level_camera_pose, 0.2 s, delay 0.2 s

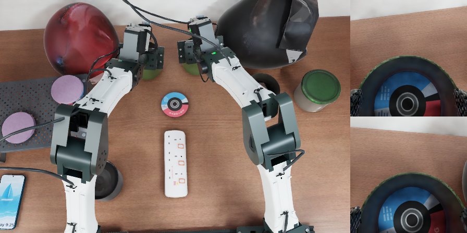R 63 808 552, -11 71 70, 99 0 15, 91. L -109 811 535, 9 70 71, 99 0 -12, 91. Camera 909, -1 93 36, 100 1 0
R516702388489571570599500515091 L473703384509570571599500488091

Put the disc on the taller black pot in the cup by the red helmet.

L473694382510570570599500487091
